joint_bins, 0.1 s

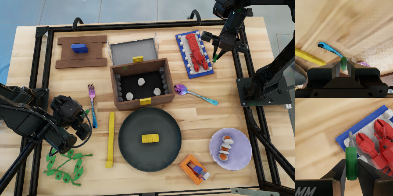R joints -67 101 58 -69 -22 -138, 166 -320 55, -47 21 -86, 42 91 -1, 13. L joints -32 78 35 -40 -31 -81, -61 246 51, 35 -38 -86, 71 70 -2, 13. Camera -201 -3 748, 27 -1 -96, -5 -100 0

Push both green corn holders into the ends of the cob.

148 108 110 144 119 167 0 133 138 138 142 134 156 0
